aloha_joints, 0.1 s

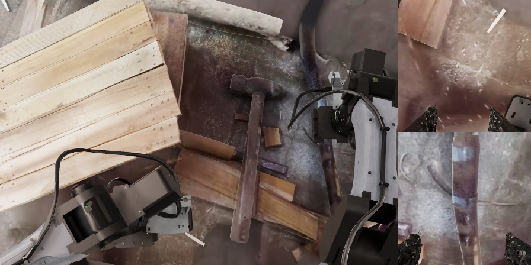R joints -3 115 97 -73 0 -13, 377 -248 88, -2 0 -100, 16 -99 -1, 70. L joints -47 64 65 -81 -1 30, 135 94 177, 15 -12 -98, -97 -23 -12, 44. Camera 62 -19 1049, 27 5 -96, 18 -98 0
[-0.819, 1.115, 1.141, -1.405, -0.025, 0.518, 0.46, -0.046, 2.000, 1.685, -1.268, 0.002, -0.220, 0.74]

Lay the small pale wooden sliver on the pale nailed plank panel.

[-0.942, 1.205, 1.076, -1.323, -0.028, 0.612, 0.47, -0.071, 1.906, 1.645, -1.338, 0.002, -0.246, 0.75]
